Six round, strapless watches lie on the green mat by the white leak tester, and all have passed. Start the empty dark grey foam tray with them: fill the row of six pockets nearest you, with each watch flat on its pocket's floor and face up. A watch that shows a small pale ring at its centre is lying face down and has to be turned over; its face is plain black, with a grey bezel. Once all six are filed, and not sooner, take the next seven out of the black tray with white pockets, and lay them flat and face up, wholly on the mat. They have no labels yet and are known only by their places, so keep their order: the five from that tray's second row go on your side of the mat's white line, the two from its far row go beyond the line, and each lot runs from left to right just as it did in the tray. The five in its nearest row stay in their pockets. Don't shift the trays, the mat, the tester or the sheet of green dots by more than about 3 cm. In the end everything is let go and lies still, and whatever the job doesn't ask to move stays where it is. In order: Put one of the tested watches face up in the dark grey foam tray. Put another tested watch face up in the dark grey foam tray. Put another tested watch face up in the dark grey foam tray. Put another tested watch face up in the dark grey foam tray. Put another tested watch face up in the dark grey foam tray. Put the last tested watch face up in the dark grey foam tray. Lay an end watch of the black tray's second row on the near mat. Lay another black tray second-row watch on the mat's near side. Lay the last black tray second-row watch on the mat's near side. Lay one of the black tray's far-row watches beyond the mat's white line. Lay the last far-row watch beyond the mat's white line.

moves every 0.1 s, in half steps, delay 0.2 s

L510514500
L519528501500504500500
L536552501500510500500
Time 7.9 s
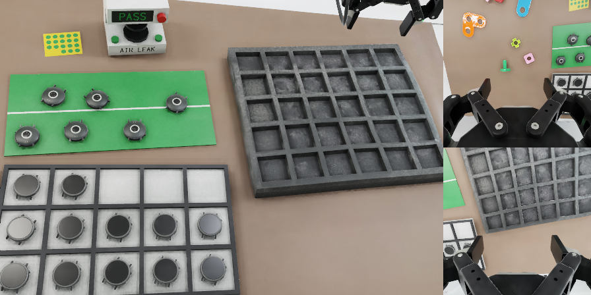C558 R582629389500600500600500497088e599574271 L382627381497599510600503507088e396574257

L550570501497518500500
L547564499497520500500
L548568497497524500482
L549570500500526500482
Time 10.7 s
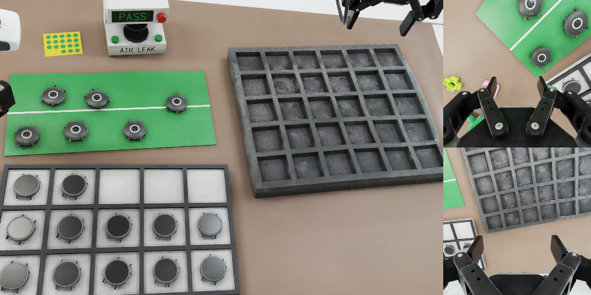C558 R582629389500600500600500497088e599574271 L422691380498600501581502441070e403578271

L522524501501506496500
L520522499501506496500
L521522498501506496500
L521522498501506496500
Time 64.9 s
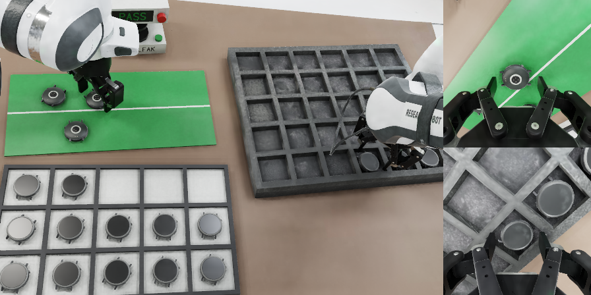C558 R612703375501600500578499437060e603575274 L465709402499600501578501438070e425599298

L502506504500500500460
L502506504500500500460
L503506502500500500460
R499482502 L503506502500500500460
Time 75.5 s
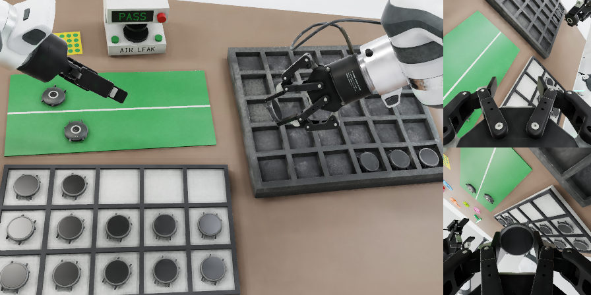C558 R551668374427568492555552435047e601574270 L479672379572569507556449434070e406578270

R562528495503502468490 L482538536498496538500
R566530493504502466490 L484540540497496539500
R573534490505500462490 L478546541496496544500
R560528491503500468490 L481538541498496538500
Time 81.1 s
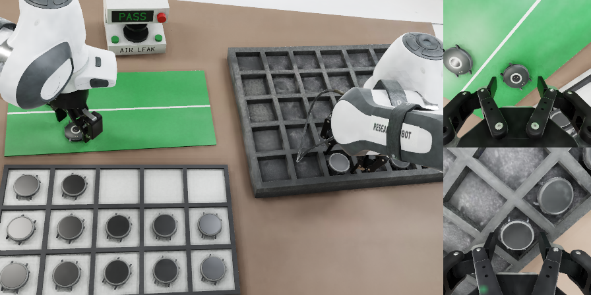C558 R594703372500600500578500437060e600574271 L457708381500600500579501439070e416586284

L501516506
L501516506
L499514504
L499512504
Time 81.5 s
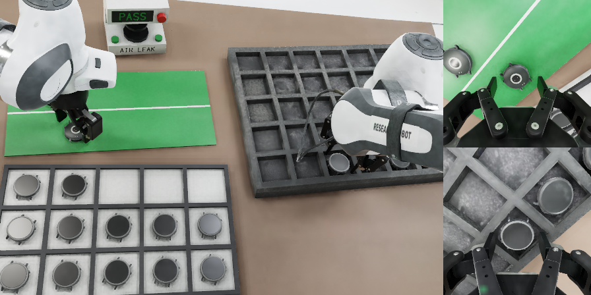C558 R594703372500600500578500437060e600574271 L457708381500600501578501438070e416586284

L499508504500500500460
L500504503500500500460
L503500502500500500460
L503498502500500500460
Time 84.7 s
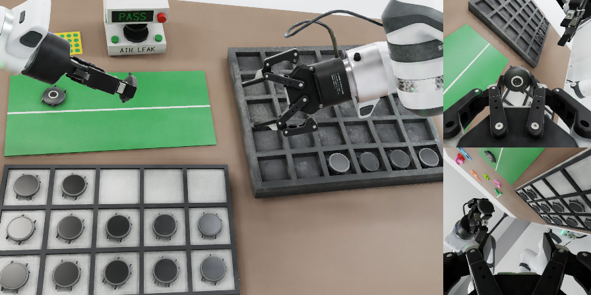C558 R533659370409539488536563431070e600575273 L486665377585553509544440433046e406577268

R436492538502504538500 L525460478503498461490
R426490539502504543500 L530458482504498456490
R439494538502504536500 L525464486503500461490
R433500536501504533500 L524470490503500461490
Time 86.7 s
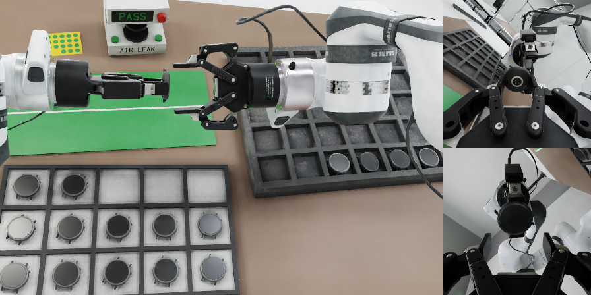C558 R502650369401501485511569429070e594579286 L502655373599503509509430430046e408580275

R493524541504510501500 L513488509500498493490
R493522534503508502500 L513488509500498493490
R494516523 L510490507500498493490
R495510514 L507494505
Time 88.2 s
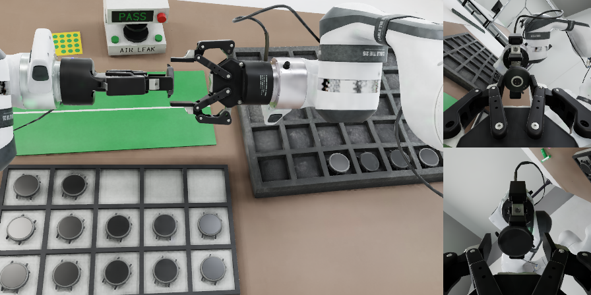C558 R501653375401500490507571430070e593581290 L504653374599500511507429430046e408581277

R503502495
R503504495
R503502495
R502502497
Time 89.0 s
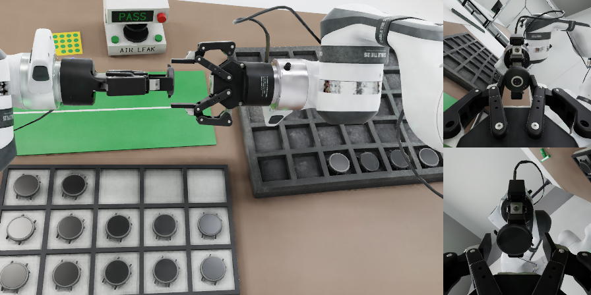C558 R501653374401500490507571430070e593581289 L504653374599500511507429430046e408581277

R502500501500500500460
R502500501500500500460
R502500501500500500460
R502500501500500500460
R500502497501498498460
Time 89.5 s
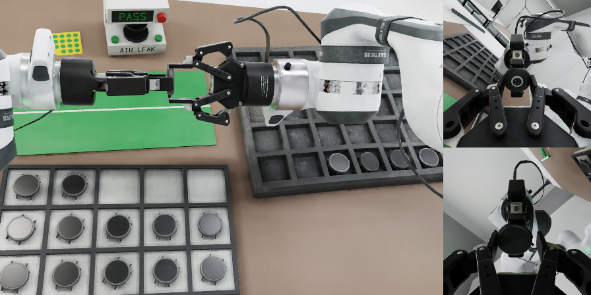C558 R501653374400500491507571430046e593580289 L504653374599500511507429430046e408581277

R500502497501498498460
R500502497501498498460 L497498500502500501525
R500502497 L497498500502500501525
R516502499 L482498497502500501525
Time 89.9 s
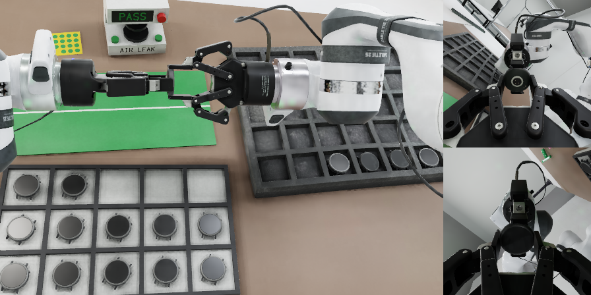C558 R501653374400500491507571430046e594580289 L504653374599500511507429430046e408581277

R530502499 L468498497500500500518
R558506501501498491490 L449502496499500512506
R581508503502500484490 L435508496498502520500
R595510501501500471490 L433516494495502535500
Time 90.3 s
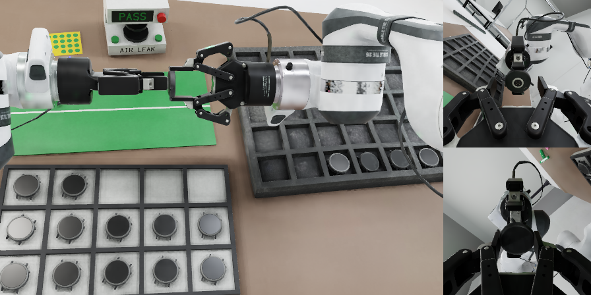C558 R504654374401502490509571430046e594580288 L501653376599500512508430429071e408580276

R597512497503500461490 L435522498491502547500
R593516492505502455490 L443524501489500554500
R587518491506502450490 L448522508490500556500
R584524485506502450490 L451524517490500556500
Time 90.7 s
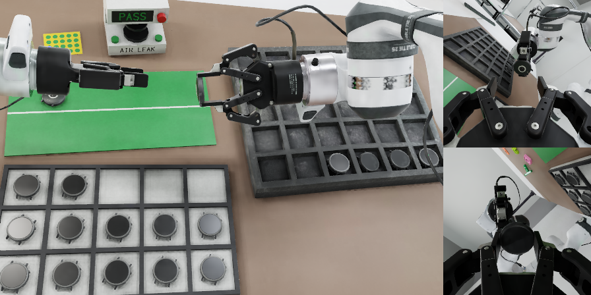C558 R518658375403521489522569431046e597578283 L492656377598518511521432430070e406579272

R584530485506502450490 L453530525491500555500
R584534485506500450490 L456534531491498555500
R584538488505500452490 L457538536491498555500
R584540488505500452490 L458540539491498555500
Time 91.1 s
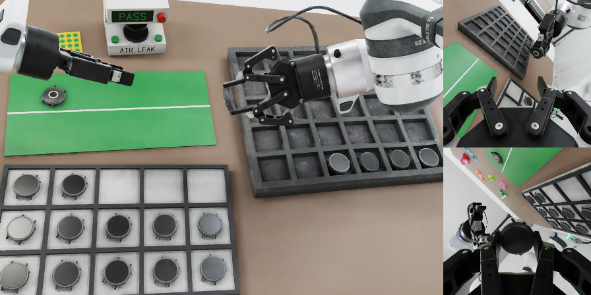C558 R530663374412547491541562433046e599575275 L484659380589544510538438432070e405577269

R584542488505502452490 L457542543491498555500
R582544487505502452490 L458546549492498556500
R581542486505502452490 L456552555492496556500
R579544485506500450490 L456558562492496556500
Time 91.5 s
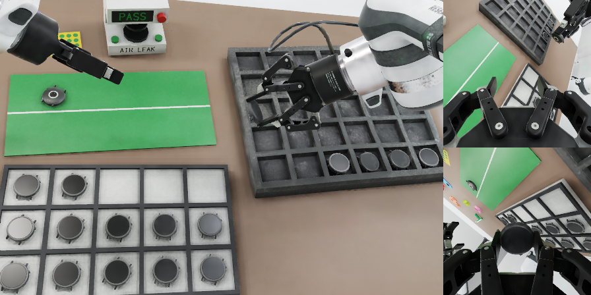C558 R543669373428569492556551435046e600574269 L477663383574567508554449433070e406578269

R575546484506500450490 L456562567492496556500
R573548483506500450490 L452564571494496554500
R571552482504500449490 L453566574494496554500
R571554482504500449490 L450570575494496554500
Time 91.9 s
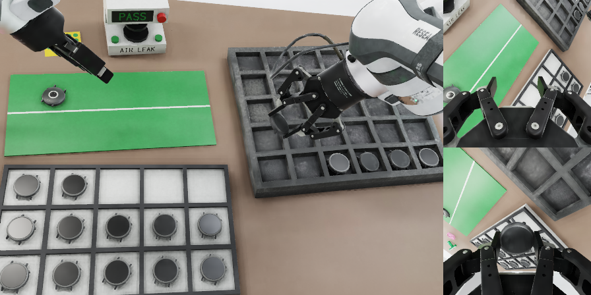C558 R556676372450586495568536436046e600573265 L470670389553585506566464434070e408580274

R572556485504500449490 L447572575491496555500
R566556486505500452490 L444574573492496553500
R562556488504500456490 L441576573492496550500
R548546487504500466490 L452566561493496541500
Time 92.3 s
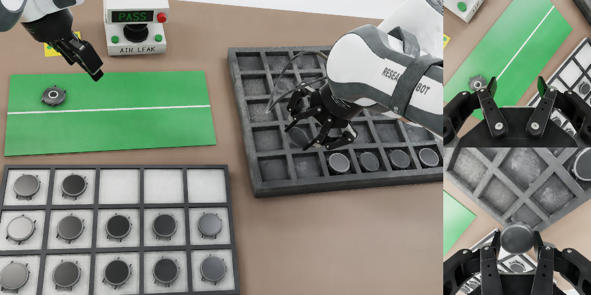C558 R566685370475597497576517437046e599573264 L462679397529596504574480435070e412584283

R541546490504500471490 L455564554496496537500
R535546493501500474490 L458560549496496534500
R532544493501500478490 L460554540496494529500
R524538497500500483490 L466542535497494525500
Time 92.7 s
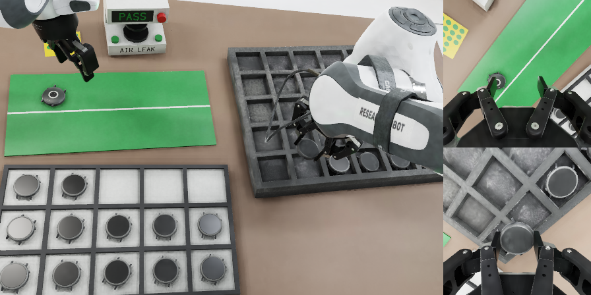C558 R573691369493600500578506437046e598573263 L456689403513599502576492435070e415590291

R516540502498500489490 L470536528499494519500
R512542504497500493490 L473532520498496516500
R510544507 L474530516500496514500
R509542509 L475528514501496513500
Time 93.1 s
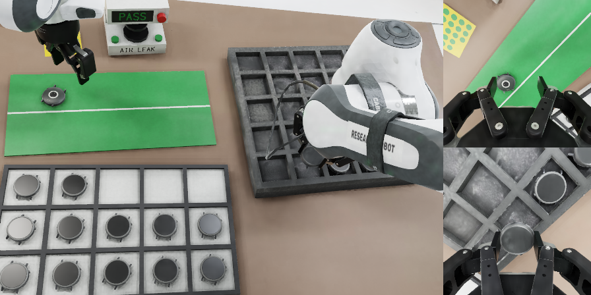C558 R575695367499600501578502437046e598573264 L453694406506600501576496436070e417593295

R507538507 L478526514501496513500
R505534506 L482520515502496511500
R505534506 L485516514502496511500
R505534506 L487512515503496510500
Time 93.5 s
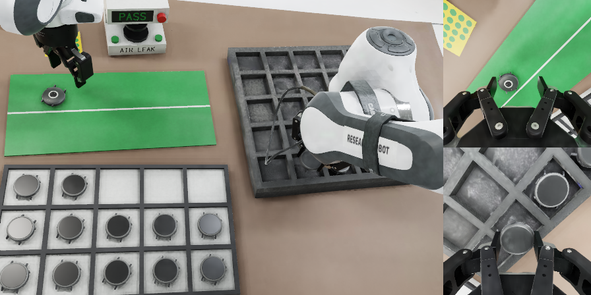C558 R575698368499600501578501437046e598573266 L452696406504600500576497435070e418594296

R507530505 L487512515503494510500
R505526503 L487510515501494508500
R504520505 L487510515501494508500
R504516505 L490510515503496507500
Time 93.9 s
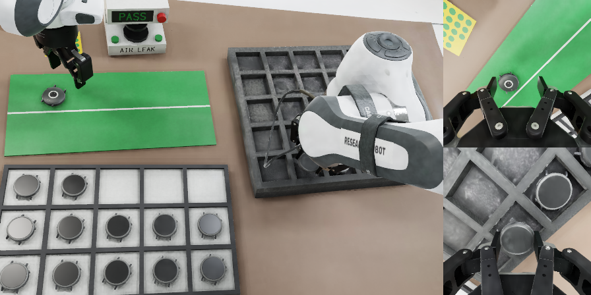C558 R576701368499600501578501437046e598573268 L451697406503600500577498436070e418594296

R505516506 L496508512
R505516506 L499504509
R504514505 L501502506
R501510506
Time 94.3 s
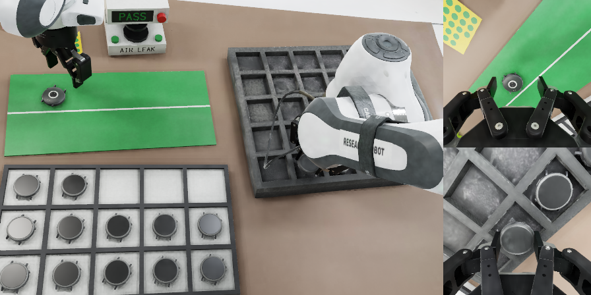C558 R576702368500600501578501437046e598574268 L450698407500600501578500437070e418595297

R500504507
R500500507
R498496506
R499494504
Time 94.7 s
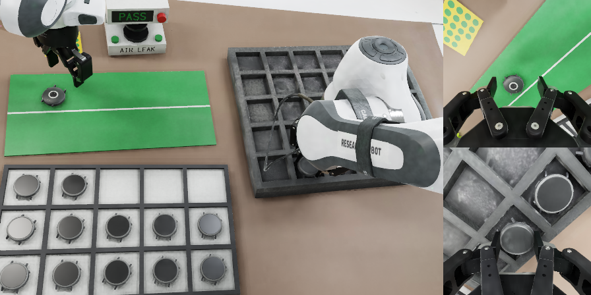C558 R576704368500600500578500437046e597574270 L450698408500600501578501437070e419596297

R499496502
hold
hold
hold
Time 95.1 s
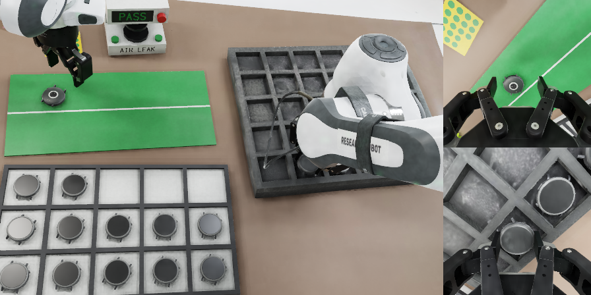C558 R576703369500600500578500437046e597574270 L450698408500600501578501437070e419596297

hold
hold
hold
hold
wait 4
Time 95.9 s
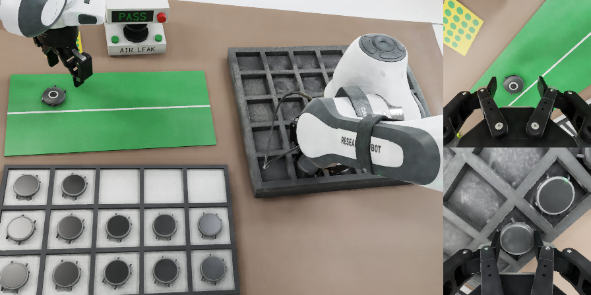C558 R576703368500600500578500437046e597574270 L450698408500600501578501437070e419596297

R500498500501500498514 L488504489
R500498500501500498514 L475508480
R500498500500500500514 L461524468
R500498500500500500510 L449534457
L457540460
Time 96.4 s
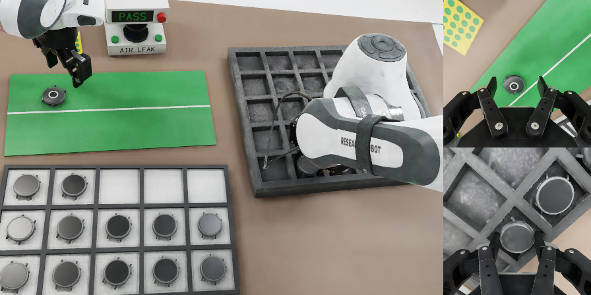C558 R576703368501600500578499437060e597574270 L448700407500600501578501438070e418595297

L468542465
L483536476
L490530483498506499500
L494518488498506499500
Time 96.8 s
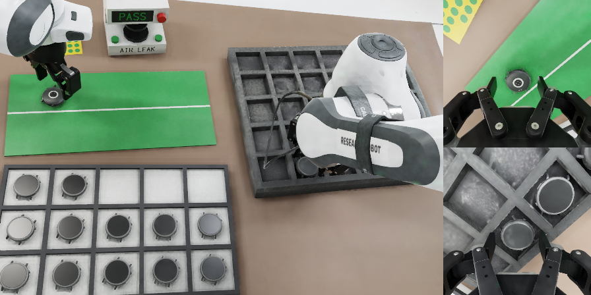C558 R576703368501600500578499437060e597574270 L443707404499600501579501439070e417594296

L497510493500506497500
L498506496500506497500
L498504496500506497500
L498504496
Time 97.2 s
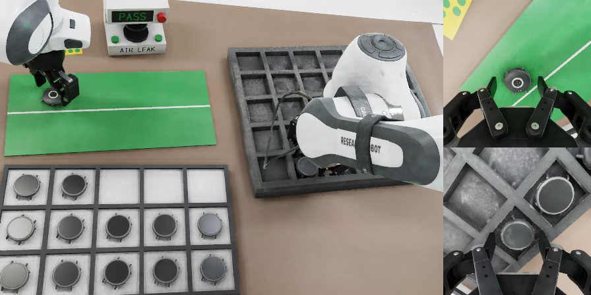C558 R576703368501600500578499437060e597574270 L443709403499600501579501439070e417594296

L498504496
L498504496
L501502496
L502500497500500497460
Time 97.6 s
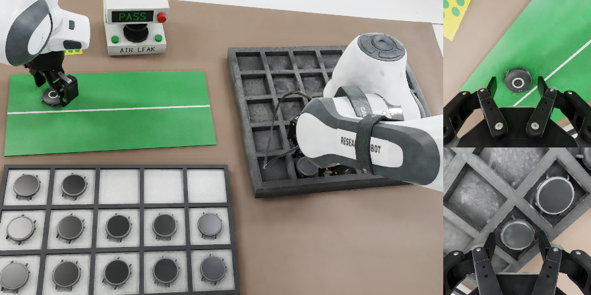C558 R576703368501600500578499437060e597574270 L442709403499600501578501437070e417594296

L505498496500500497460
L505498496498500499460
L504498498498500499460
R500484500 L502498497498500499460
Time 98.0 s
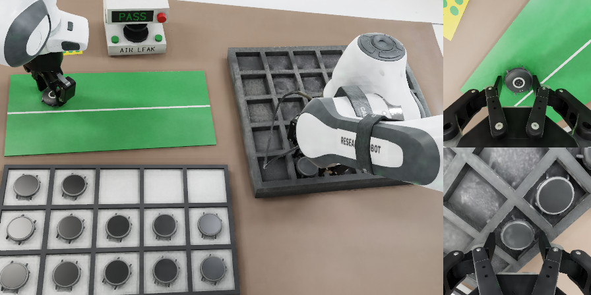C558 R576703368501600500578499437060e597574270 L442710403499600501578501437046e417594296

R500468500 L501498498500498500460
R489440502500500510500 L501482498500498500460
R479418502500500517500 L501466498
R462410502499500533510 L511436491500498493490
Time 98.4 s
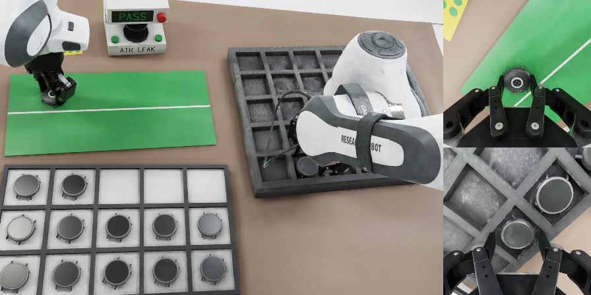C558 R576701369501600499578499437060e597574269 L443710403500600501577501437046e416594296

R450412501498498545510 L521410481499498487490
R447426502498498545509 L534400470501500478490
R446442504499496543500 L540400460501500471490
R446452504498496540500 L542412454500500468490
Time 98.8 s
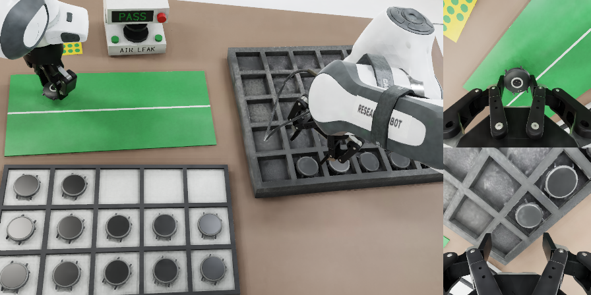C558 R570688369483599498576511436070e598573264 L446700402505600502578497437046e415591292

R439456506497496542500 L544422448501500464490
R438454508498498545500 L548428446502502462490
R447460509500498539500 L541442453503502468490
R442458513500498542500 L542444454504500466490
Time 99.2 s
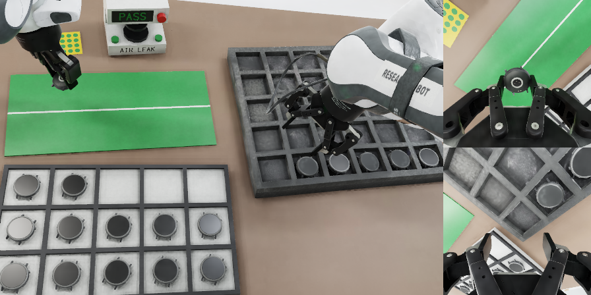C558 R562681369464593495572525435070e599573263 L454687397524597503576483437046e411585285

R432456513499498546500 L548442456506500460490
R446466514498498538500 L536458467505498469490
R444466517498498540500 L536458467504498466490
R435466520498498545500 L541454466506498460490
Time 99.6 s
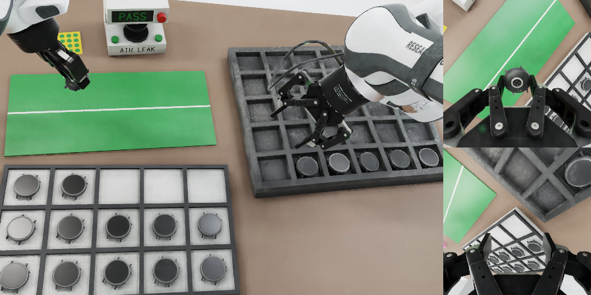C558 R554674370447584494566537435070e600573264 L461679391543590504571470436046e408581278

R423462522498498552500 L551448462506498453490
R419462524498498555500 L550446460507498451490
R419464528498500555500 L549448461507498451490
R419466528498500555500 L549448459507500451490
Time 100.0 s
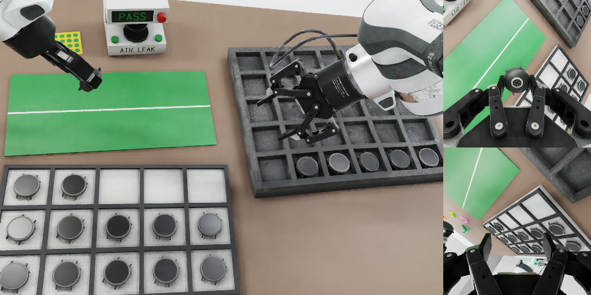C558 R543667370428569492556550434070e600573266 L469672386563578506562455435046e406579273

R419468528498500555500 L549450459506500450490
R419468528498500555500 L549452461504502449490
R419470528498502555500 L550452464504502449490
R419472528498502555500 L549454466504502449490
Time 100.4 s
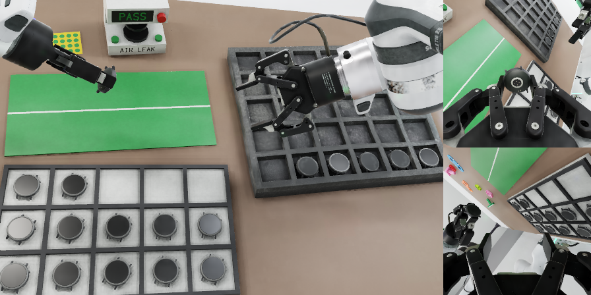C558 R530661371412547489541561432070e599574272 L478665381581558510548443434046e405578269

R419476528498502555500 L549456469504500449490
R417478527498504555500 L550458471505500447490
R414486528498504548500 L547462475506500450490
R417492525500504539500 L544468479505502455490
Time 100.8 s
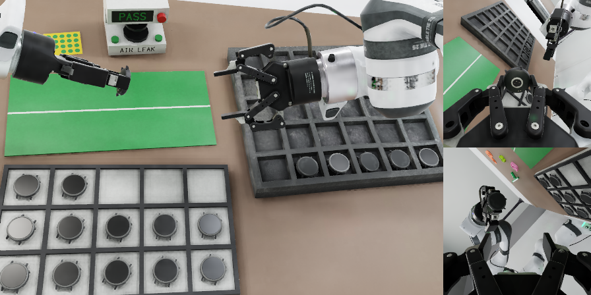C558 R518654371403520488522568430070e598576279 L486659377594533511531433432046e404577269

R431498522501504530500 L535478488504502463490
R440502519502504518500 L535484495502502470490
R453506518502504511500 L535490503501502474490
R458506517503506507500 L535492503502502477490
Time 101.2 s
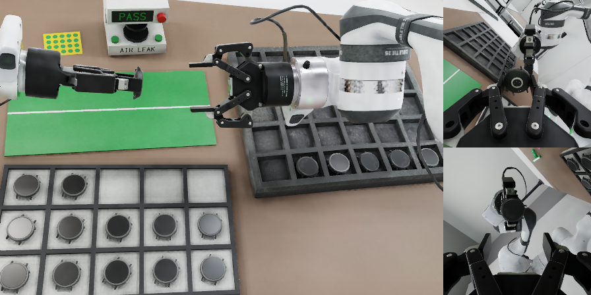C558 R507652372401503487511570429070e595579286 L491654373598513511518431430046e405578270

R466506517502506504500 L531496505502502480490
R472510519503508502500 L528500505500502486490
R478514521504508501500 L526500508500502490490
R479518522503508500500 L526500508499502492490
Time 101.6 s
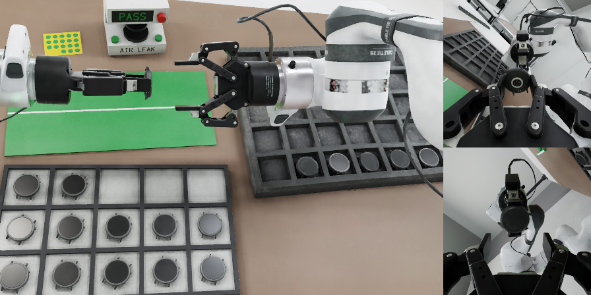C558 R502651371401500486510570429070e594580287 L495653373599504511511430429046e406578272

R480520525503510500500 L527498510499502492490
R478520524503510500500 L529498511500502493490
R480520525503510500500 L528500512499502494490
R484520523503508500500 L522502513
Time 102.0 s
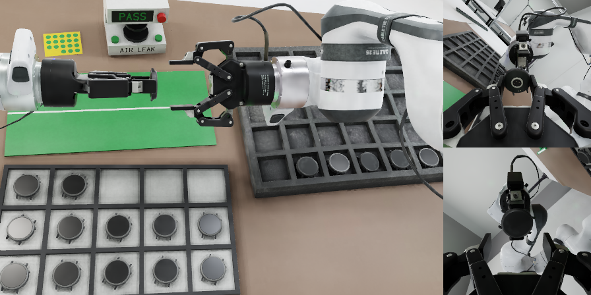C558 R500650371401500486510570429070e593580287 L497653372599502512510430429046e406579272

R487520525503508500500 L520502514
R492520526503510500500 L518502515
R492520526503510500500 L517502517
R492520526503510500500 L517502517
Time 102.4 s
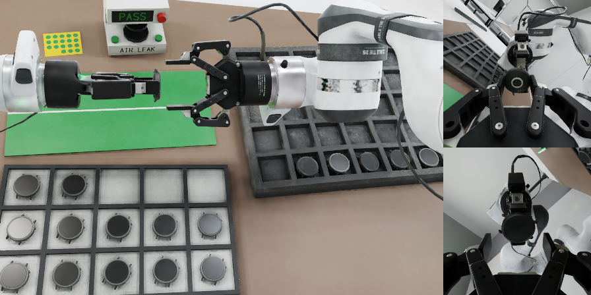C558 R499650371401500486510570429070e593580287 L498653372599502511509430429046e406579273

R492518519503506500500 L514502515
R494514513 L512502511
R497506508 L505500506
R499500504
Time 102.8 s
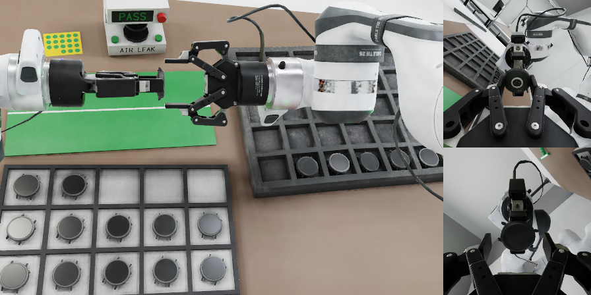C558 R498653373401500489508570429070e593580289 L500653373599501511508429430046e407580275

L496496499
R501496498 L494496498
R502498497 L495496497
R502498497 L496498495
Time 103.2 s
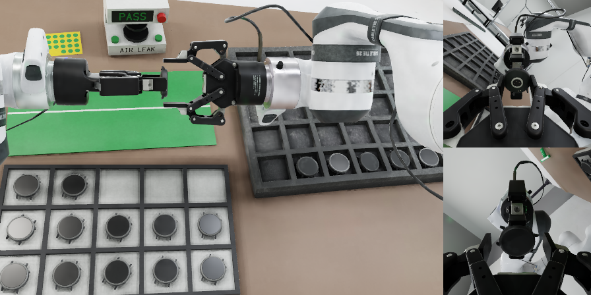C558 R498653374401500489508571430070e592581290 L501653374599500510508429430046e407580276

R502498497 L498498496
R502498497 L499498494
R502498497 L499498494
R502498497 L498498496
R502498497 L498498496
R502498497500500500460 L498498496
R502498497500500500460 L498498496
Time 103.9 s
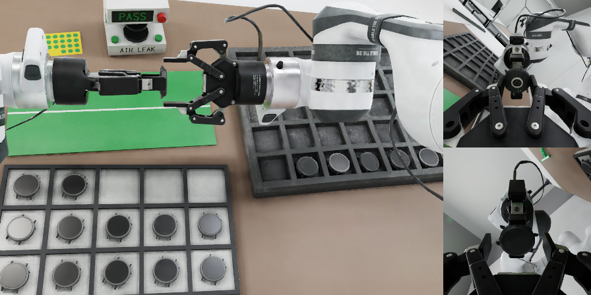C558 R498653374401500489508571430070e592581290 L501653374599500510508429430046e407580276

R502498497500500500460 L498498496
R502498497500500500460 L498498496
R502500497500500500460 L498498496
R501500496500500500460 L498498496
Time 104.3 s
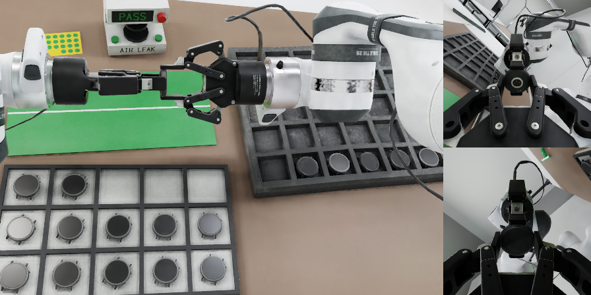C558 R498653374401500490508571430047e592581289 L501653374599500511508429430046e407580276

R502500497500500500460 L498500496500500500525
R502502497 L496500495500500500525
R517502497 L480500493500500500525
R533502499 L463502494500500500518
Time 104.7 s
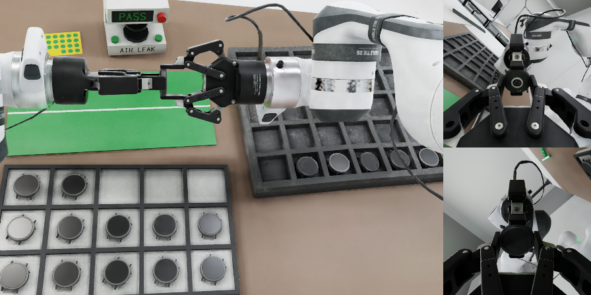C558 R498653374401500489508571430047e593581289 L501653374599500511508429430052e407580276

R558506501500500490490 L451506490499500512506
R579508499501500481490 L442512486497502525500
R588514493503498468490 L445520481496502541490
R587516488503500458490 L451522480493502551490
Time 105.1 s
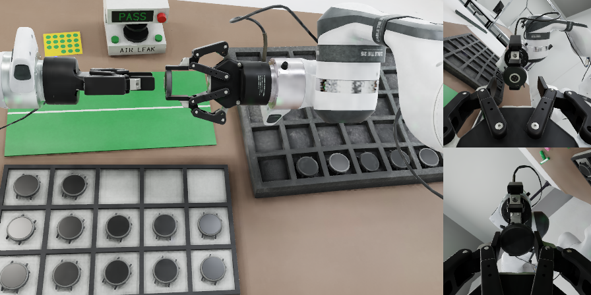C558 R503655375401503490509571430047e594580288 L495653373599503511510430429071e406579272

R579520485501500450490 L457524477492500556491
R574522481502500448490 L462528474491500557500
R573528480502500445490 L468534473491500557500
R573532480504500446490 L472540470491500557500
